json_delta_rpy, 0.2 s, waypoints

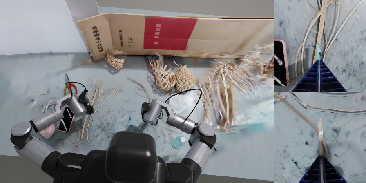R 339 -97 76, 14 1 -99, -65 -75 -10, 6. L 350 306 77, 17 2 -99, 0 -100 -2, 5. Camera 42 -37 1324, 36 2 -93, 9 -100 1

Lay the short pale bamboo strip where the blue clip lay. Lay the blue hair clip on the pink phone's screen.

{"right": {"position": {"x": 21.7, "y": 29.1, "z": 0.8}, "rotation": {"roll": 2.4, "pitch": -2.5, "yaw": -1.0}, "grip": 0.00}, "left": {"position": {"x": -10.3, "y": 32.9, "z": 0.1}, "rotation": {"roll": 0.4, "pitch": -1.0, "yaw": 7.5}, "grip": 0.00}}
